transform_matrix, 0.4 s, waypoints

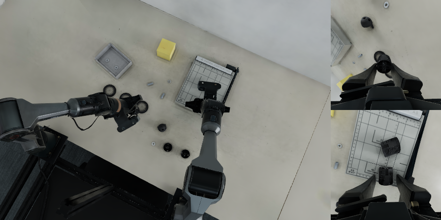R 396 -204 67, 24 6 -97, 29 -96 1, 51. L 257 56 71, 25 -23 -94, -72 60 -34, 35. Camera 130 -156 1101, 17 8 -98, 43 -90 0
right matrix: 0.927 0.293 0.235 0.396 0.287 -0.956 0.060 -0.204 0.242 0.012 -0.970 0.067; gripper: 0.051
left matrix: -0.640 -0.725 0.254 0.257 -0.768 0.598 -0.228 0.056 0.014 -0.341 -0.940 0.071; gripper: 0.035

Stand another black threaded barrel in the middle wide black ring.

right matrix: 0.931 0.302 0.207 0.391 0.295 -0.953 0.063 -0.204 0.216 0.002 -0.976 0.058; gripper: 0.049
left gripper: 0.023
